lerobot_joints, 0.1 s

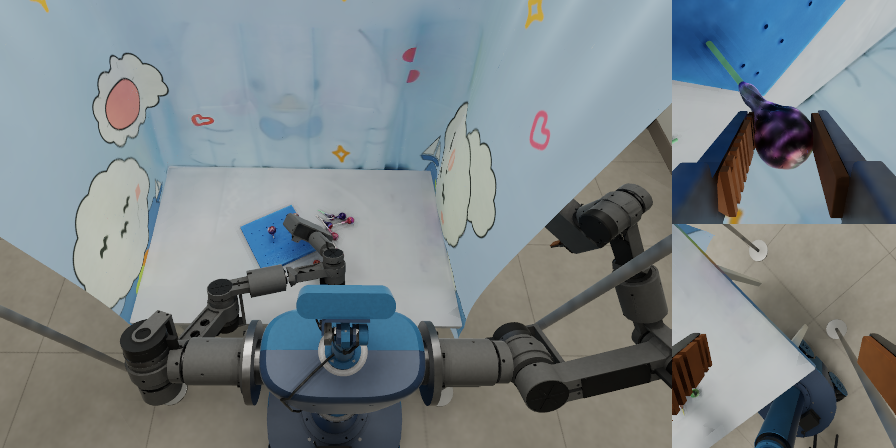R joints 54 19 -100 -70 -121 -100, 300 -494 382, 30 1 -95, -67 -71 -22, 68. L joints 26 110 -52 -10 98 125, 512 138 84, 72 42 -54, 3 77 64, 25. Camera -174 26 1229, 50 -2 -86, 0 -100 2
{"right_j1.pos": 54.1, "right_j2.pos": 19.2, "right_j3.pos": -100.1, "right_j4.pos": -69.6, "right_j5.pos": -120.9, "right_j6.pos": -99.9, "right_grip.pos": 100, "left_j1.pos": 26.3, "left_j2.pos": 110.5, "left_j3.pos": -51.8, "left_j4.pos": -9.6, "left_j5.pos": 97.6, "left_j6.pos": 124.9, "left_grip.pos": 37}

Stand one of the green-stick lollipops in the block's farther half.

{"right_j1.pos": 54.1, "right_j2.pos": 19.2, "right_j3.pos": -100.1, "right_j4.pos": -69.6, "right_j5.pos": -120.9, "right_j6.pos": -99.9, "right_grip.pos": 100, "left_j1.pos": 26.7, "left_j2.pos": 110.1, "left_j3.pos": -52.3, "left_j4.pos": -9.2, "left_j5.pos": 97.5, "left_j6.pos": 124.7, "left_grip.pos": 15}
